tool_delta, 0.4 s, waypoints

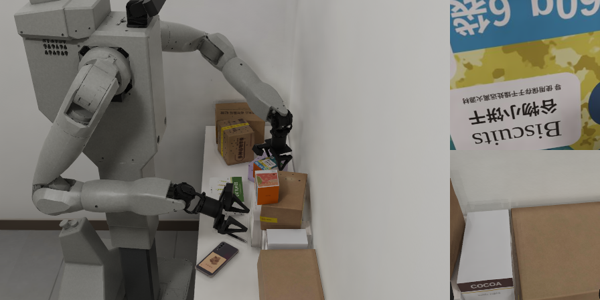R 62 1148 1286, 93 36 -10, -11 1 -99, 89. L 204 1254 1739, -4 100 3, -42 -4 90, 71. Camera 1421, 0 56 83, 100 0 0

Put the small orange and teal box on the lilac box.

R500500500 L465594484500503444494
